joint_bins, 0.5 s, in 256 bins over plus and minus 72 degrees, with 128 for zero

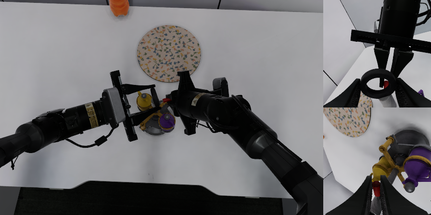R joints 32 101 -65 24 26 85, 358 -45 164, 40 45 -80, -84 -16 -51, 9. L joints -22 106 -46 56 -58 -3, 346 4 199, 38 -91 -17, -87 -29 -39, 45. Camera 104 -28 872, 31 1 -95, 4 -100 0

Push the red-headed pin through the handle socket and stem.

131 129 127 124 127 134 0 128 128 128 128 128 128 0
